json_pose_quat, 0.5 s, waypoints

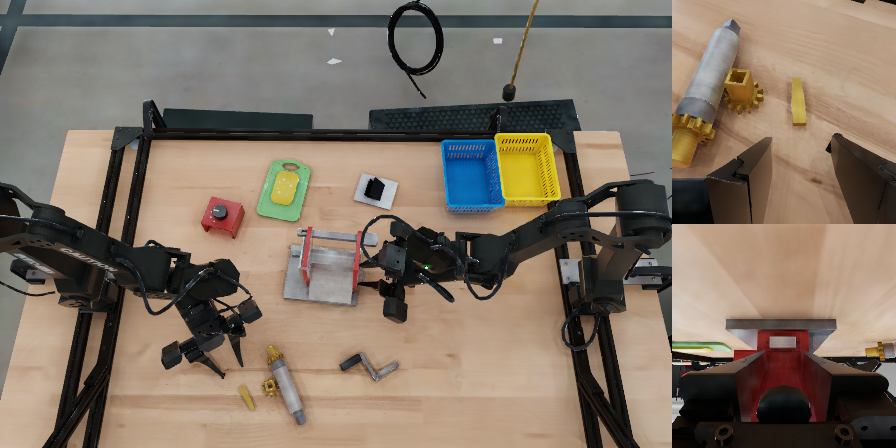R 39 -42 43, 9 81 -58, -99 11 0, 33. L -131 197 37, -66 -40 -64, -52 86 0, 32. Camera -297 2 1028, 41 1 -91, 1 -100 -1
{"right": {"position": [0.039, -0.042, 0.043], "rotation": [0.341, -0.594, 0.662, 0.304], "gripper": 0.033}, "left": {"position": [-0.131, 0.197, 0.037], "rotation": [0.409, 0.242, -0.872, 0.115], "gripper": 0.032}}

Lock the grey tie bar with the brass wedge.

{"right": {"gripper": 0.032}, "left": {"position": [-0.158, 0.183, 0.011], "rotation": [0.411, 0.248, -0.870, 0.113], "gripper": 0.033}}
